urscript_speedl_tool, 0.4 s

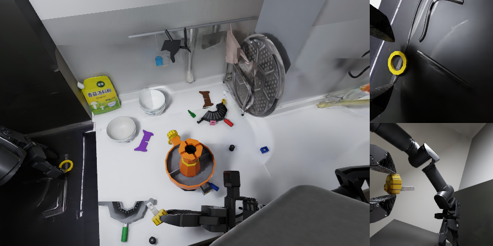R -56 554 93, -95 -30 -4, -30 90 30, 38. L -468 729 306, 17 97 16, -65 -1 76, 76. Camera 766, 0 83 56, 100 0 0

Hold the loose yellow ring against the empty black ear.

speedl(in_tool([0.000, 0.000, 0.000, 0.00, 0.00, 0.00]), a=5) # right
rq_move(255) # right
speedl(in_tool([0.000, 0.000, 0.017, -0.01, 0.03, 0.00]), a=5) # left
rq_move(45) # left
